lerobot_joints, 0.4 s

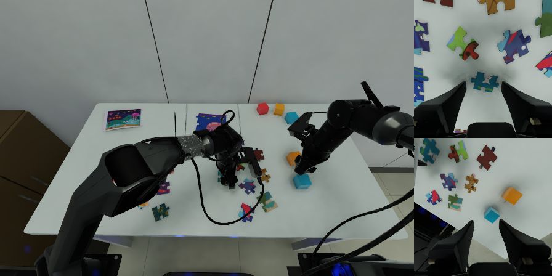R joints 2 87 -56 1 62 -40, 267 -296 127, -2 0 -100, 67 -74 -1, 52. L joints -51 134 -103 1 63 27, 288 -60 24, 0 0 -100, -99 -17 0, 73. Camera 9 0 617, 60 1 -80, 0 -100 -1
{"right_j1.pos": 2.3, "right_j2.pos": 87.3, "right_j3.pos": -56.0, "right_j4.pos": 0.8, "right_j5.pos": 61.6, "right_j6.pos": -39.8, "right_grip.pos": 52, "left_j1.pos": -51.0, "left_j2.pos": 133.9, "left_j3.pos": -103.4, "left_j4.pos": 1.4, "left_j5.pos": 62.5, "left_j6.pos": 27.2, "left_grip.pos": 73}

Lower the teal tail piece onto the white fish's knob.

{"right_j1.pos": 2.3, "right_j2.pos": 87.3, "right_j3.pos": -56.0, "right_j4.pos": 0.8, "right_j5.pos": 61.6, "right_j6.pos": -39.8, "right_grip.pos": 51, "left_j1.pos": -51.2, "left_j2.pos": 133.3, "left_j3.pos": -103.3, "left_j4.pos": 1.3, "left_j5.pos": 63.1, "left_j6.pos": -12.1, "left_grip.pos": 73}
